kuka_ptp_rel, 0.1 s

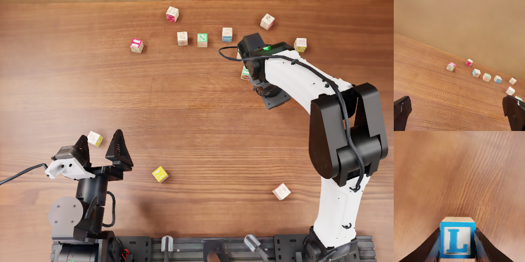R joints 18 126 89 -54 28 91, 409 -197 27, 13 -44 -89, -96 -29 1, 30. L joints 0 0 2 -6 2 -22, 243 244 182, 100 -4 -8, -1 -93 38, 95. Camera 64 30 787, 30 1 -95, -1 -100 -1

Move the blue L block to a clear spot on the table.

R: PTP_REL {A1 -0.05, A2 0.19, A3 0.32, A4 -0.44, A5 -0.05, A6 0.06}
R: GRIP(0.0)
